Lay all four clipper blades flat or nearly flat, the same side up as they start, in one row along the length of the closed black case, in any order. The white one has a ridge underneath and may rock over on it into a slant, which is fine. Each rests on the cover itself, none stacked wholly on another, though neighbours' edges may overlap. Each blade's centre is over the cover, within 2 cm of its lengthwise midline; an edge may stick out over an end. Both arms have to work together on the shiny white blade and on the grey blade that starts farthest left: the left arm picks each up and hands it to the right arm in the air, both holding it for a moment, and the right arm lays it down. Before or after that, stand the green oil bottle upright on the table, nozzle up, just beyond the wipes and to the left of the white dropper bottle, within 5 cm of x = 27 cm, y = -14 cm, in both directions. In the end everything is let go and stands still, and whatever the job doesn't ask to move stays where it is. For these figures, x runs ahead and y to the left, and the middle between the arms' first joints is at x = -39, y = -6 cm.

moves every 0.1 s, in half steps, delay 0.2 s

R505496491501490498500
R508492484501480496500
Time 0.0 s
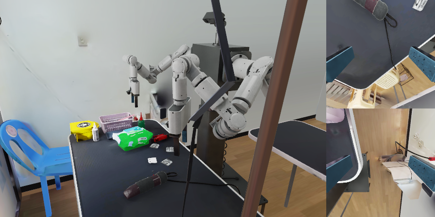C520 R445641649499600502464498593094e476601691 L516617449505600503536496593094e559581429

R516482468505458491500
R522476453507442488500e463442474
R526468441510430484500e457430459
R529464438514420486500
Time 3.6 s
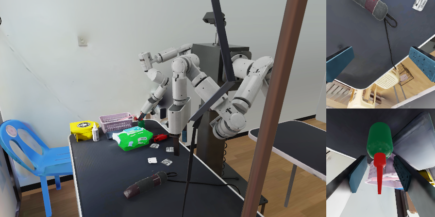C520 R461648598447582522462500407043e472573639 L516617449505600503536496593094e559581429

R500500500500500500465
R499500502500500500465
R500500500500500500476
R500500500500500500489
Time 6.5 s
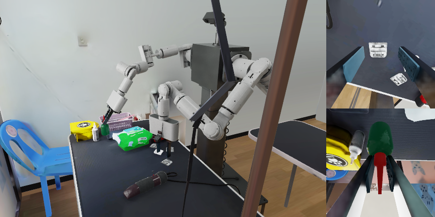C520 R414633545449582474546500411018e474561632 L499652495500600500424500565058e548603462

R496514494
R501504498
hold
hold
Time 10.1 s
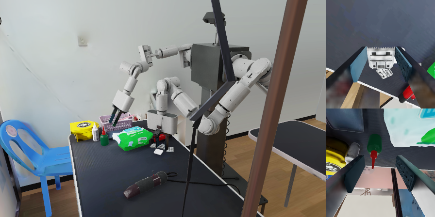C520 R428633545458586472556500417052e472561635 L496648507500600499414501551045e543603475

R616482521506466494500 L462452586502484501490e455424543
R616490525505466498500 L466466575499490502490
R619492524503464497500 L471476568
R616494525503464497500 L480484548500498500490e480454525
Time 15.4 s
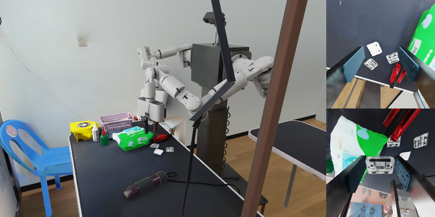C520 R476635550484593466590500456044e469564641 L483639514500600500432500573057e532582475

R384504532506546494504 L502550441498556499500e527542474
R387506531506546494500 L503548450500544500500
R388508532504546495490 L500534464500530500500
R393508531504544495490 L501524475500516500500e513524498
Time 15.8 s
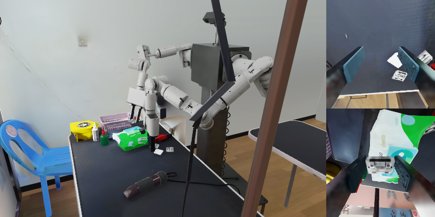C520 R452636558478595478570500429044e468562643 L483650501500600499474501597057e536588466

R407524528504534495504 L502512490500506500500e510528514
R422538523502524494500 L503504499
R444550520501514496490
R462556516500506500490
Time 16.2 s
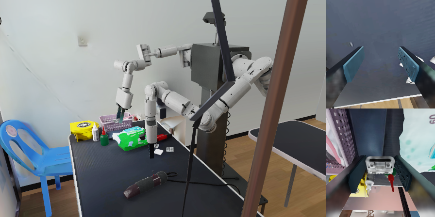C520 R430639564476596488547500412044e470561639 L483654497500600499485501599057e539592464

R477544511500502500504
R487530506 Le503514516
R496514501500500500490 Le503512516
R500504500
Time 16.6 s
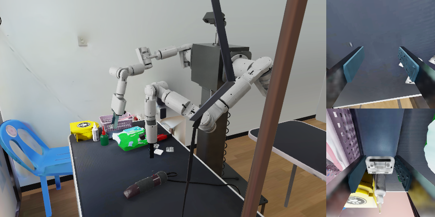C520 R422649568476597489543500410044e471565637 L483654497500600499485501599057e539592465

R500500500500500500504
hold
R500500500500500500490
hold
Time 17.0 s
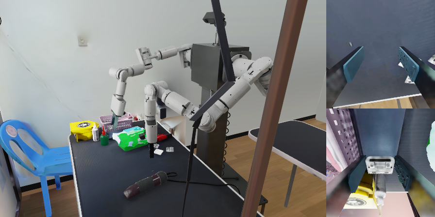C520 R422650568476597489543500410044e471565637 L483654497500600500484500599057e540594466

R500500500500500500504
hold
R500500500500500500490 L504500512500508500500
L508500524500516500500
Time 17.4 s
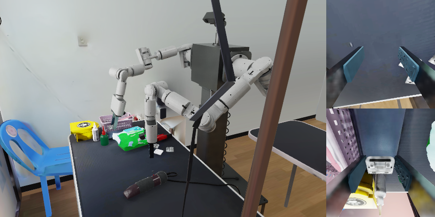C520 R422650568476597489543500410044e471565637 L483654497500600499485501599057e539594467

R500500500500500500504 L516500549500530500500
L524500568500542500500
R500500500500500500490 L528500576500546500500
L526500575500546500500e499518551
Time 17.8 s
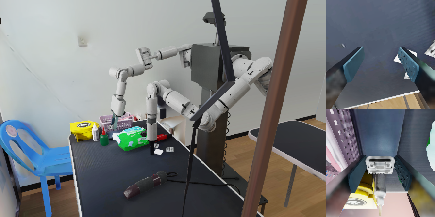C520 R422650568476597489543500410044e471565637 L485653503499600500497500600057e539594468

R500500500500500500504 L518500556500534500500e502520548
L513502539500520500500
R500500500500500500490 L506500517500510500500
L502500505
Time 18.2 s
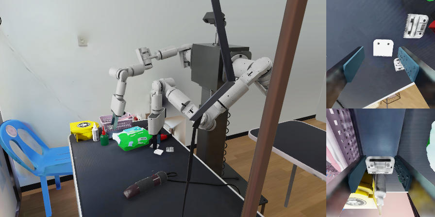C520 R422650568476597489543500410044e471565637 L490654518499600499530501596057e539597477

R500500500500500500504
hold
R500506500500500500490 L498508499
R500512500 L499514497
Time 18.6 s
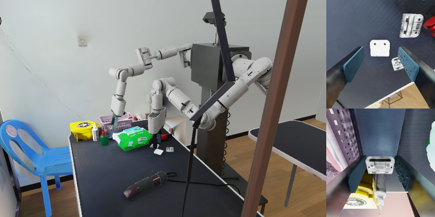C520 R422650568476597489543500410044e471565637 L490654520499600500532501595057e539597478

R500524500500500500504 L501530498
R500530500 L501542498500502500500
R502532501500500500490 L501542496e519530513
R500530500 L501538496e519530518
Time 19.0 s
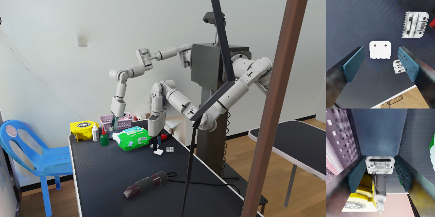C520 R422653567476597489543500410044e472567636 L490658519499600500533501595057e540599478

R500520500500500500504 L502526501
R502510501 L500514500
R500504500500500500490 L500506500
hold
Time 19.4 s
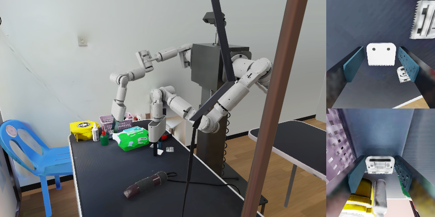C520 R422658567476597489543500410044e473569635 L491665518500600499534501594057e543604480

R500500500500500500504
hold
R500500500500500500490
R500500500501500498514 L496500501
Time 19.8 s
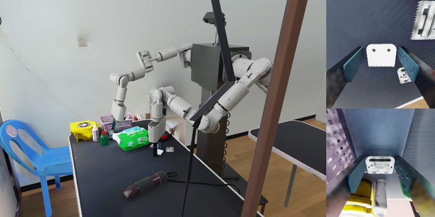C520 R422659567476597489543500409044e473569635 L491665518500600499534501594057e543604480

R500500500501500498512 L492500504
R502490501500500500506 L495500502500500500478
R504480501 L497498501500502500478
R510456502499496502500 L500488500500500500488
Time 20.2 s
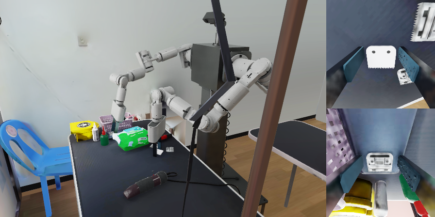C520 R422659568477597489543500410056e473569635 L490666519500600499534501594052e542603480

R516438502499494504500 L500478500500498500491e500502513
R530424498495486509500 L499464504500486500491e495496519
R545416493494478511500 L497452508500472500491
R565430490494470511500 L496448511500450500490
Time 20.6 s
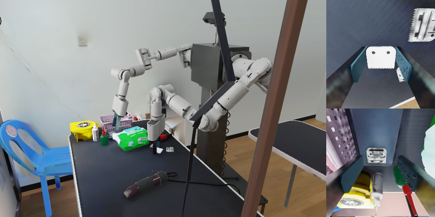C520 R426648567475596486546500411056e470566641 L490662519500600499531501595045e542603482

R583444483495466509500 L494450517500434500490
R598462482496464505500 L493454519502426501490
R607472480497464503500 L491458518502420501490e484476522
R612478479499464502500 L493458519500418500490e481470517
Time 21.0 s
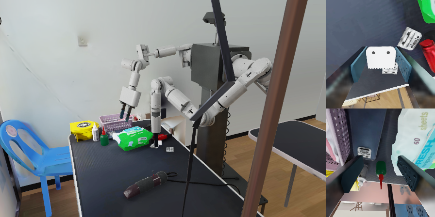C520 R439636564472593478563500422056e465562650 L489653521500600499498501600045e540601488

R613478477499462502500 L491456518500420500490
R613476475499462502500e507506481 L491456524500422500490
R611476476497464501500e510508474 L490458528500424500490e477458511
R595484467498470499500 L486462533500438500490
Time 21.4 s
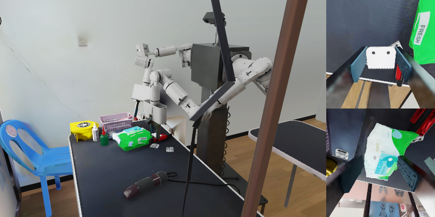C520 R466630560479592468583500444056e465560650 L488643525500600500433500575045e536595494

R577490458500474500500 L484464537500452500490
R551500448500484500500 L486474531500468500490
R527506444500492500500 L490484522500484500490
R510506455 L496492511500494500490
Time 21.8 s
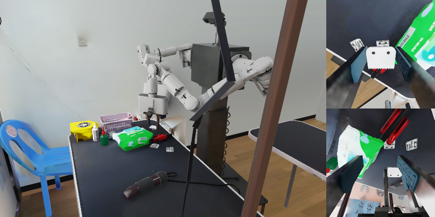C520 R483627554485592464592500462056e467561644 L485636531501600500409501540045e532587495

R503506467 L499496504
R500502483 Le496490488
R499500496 Le496490488
hold
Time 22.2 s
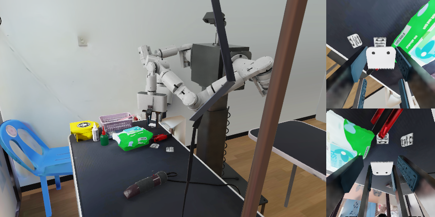C520 R487629545486592464594500465056e471562636 L484634535501600501406500534045e530582495

R497498497
R497498497
R497498497
hold
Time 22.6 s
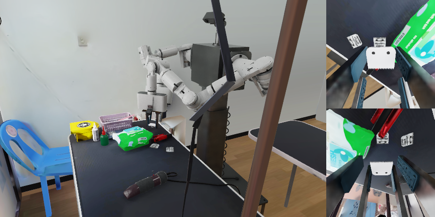C520 R487629545486592464594500465056e471562636 L484634535500600500406500534045e529581494

hold
hold
R499502496
R500504494
R498508489
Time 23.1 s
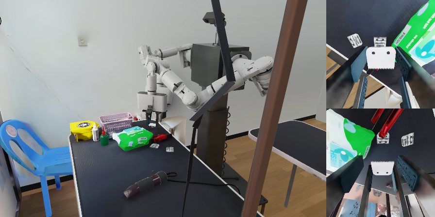C520 R487629545486592464594500465056e471562636 L484634535501600500406501534045e529581494

R497512484
R496514482
R497514480
R499510485
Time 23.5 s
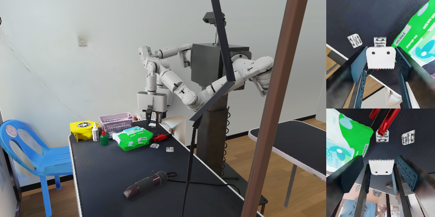C520 R486631542487592464594500465056e473563634 L484634535501600500406501534045e529580494

R501506492
R499504497500500500483
R500502500500500500483
R500500500500500500491e497490501
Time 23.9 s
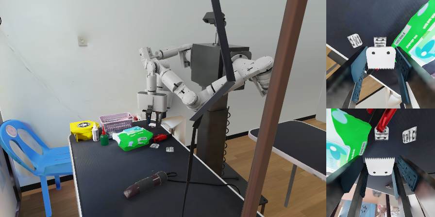C520 R486633540487592464594500465052e474564632 L484634535501600500406501534045e529580494

R500500500500500500493e497490501
R498500499500500500493
R500500500500500500493
hold
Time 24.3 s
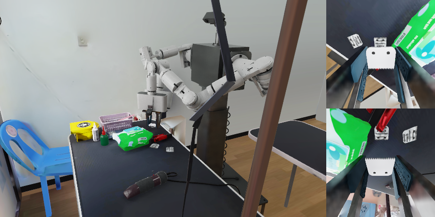C520 R486633539487592463594500465045e474563632 L484634534501600500406501534045e529580493

hold
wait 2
L500500500500500500514
L500500500500500500512
L498500499500500500507
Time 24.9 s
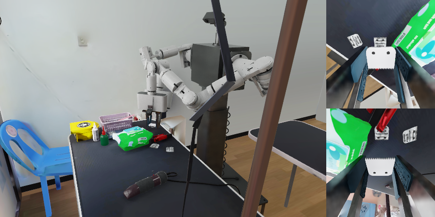C520 R486633539487592463594500465045e474563632 L484634534501600500406501534047e529580493

L500500500
hold
hold
L499498491
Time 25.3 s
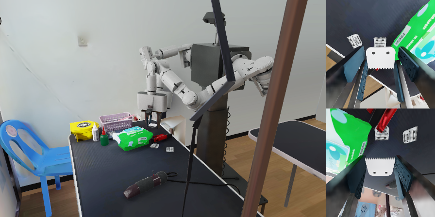C520 R486633540487592464594500466045e474563632 L484634534501600500406500534057e529580493

L498498482
R498498510 L500498470500506500500
R494498521 L504496461500512500500
R476498542500506500490 L516504468500530500500
R462500558500514500490 L526512475500544500500e508512456
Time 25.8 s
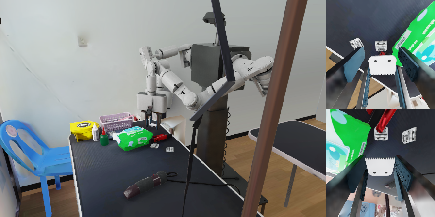C520 R486633541487592463594500466045e473563634 L484634530500600500407500538057e530581490

R435504561503528499504 L538520488500558500500e510518461
R414506560505540498500 L545526499500572500500
R400508559508548496490 L549532505500574500500
R390510556506554496490 L547532504498572499500
